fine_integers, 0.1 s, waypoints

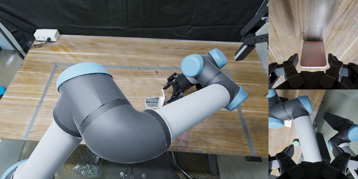R 311 -229 539, -4 13 -99, -94 -34 0, 85. L 538 -150 80, -7 54 -84, -99 -14 0, 68. Camera 104 -12 794, 54 3 -84, 5 -100 0
31084,-22946,53905,-24998,17509,1742,8461,53834,-14958,8012,-20393,17756,5994,6759

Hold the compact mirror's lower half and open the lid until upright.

31087,-22969,53918,-25063,17528,1695,8479,53813,-14923,8004,-20391,17752,6030,8479
